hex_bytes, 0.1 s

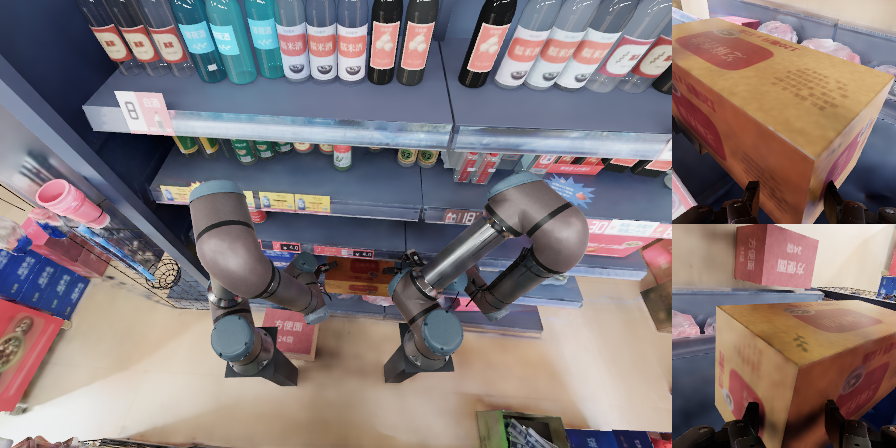R 196 1121 496, -59 70 41, -77 -64 -3, 55. L -52 1118 528, 55 62 56, -75 66 1, 54. Camera 729, -2 83 55, 100 2 0

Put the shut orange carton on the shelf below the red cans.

7FD7D37E17F67E980B62981F7DE8248027E9802629
